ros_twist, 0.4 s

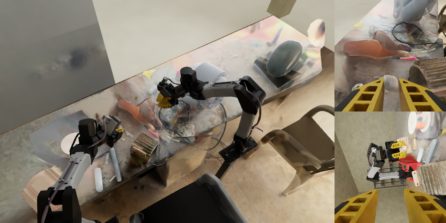R 327 -99 255, -4 100 -7, -2 -7 -100, 36. L 334 118 186, 32 -81 -49, -94 -33 -6, 17. Camera -194 189 1037, 48 -31 -82, -52 -85 2

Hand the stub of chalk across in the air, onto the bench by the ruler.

right_twist: {linear: {x: 0.001, y: 0.000, z: 0.001}, angular: {x: 0.00, y: 0.00, z: 0.00}}
right_gripper: {position: 0.036}
left_twist: {linear: {x: -0.087, y: 0.152, z: -0.048}, angular: {x: 0.66, y: 0.24, z: -0.25}}
left_gripper: {position: 0.013}
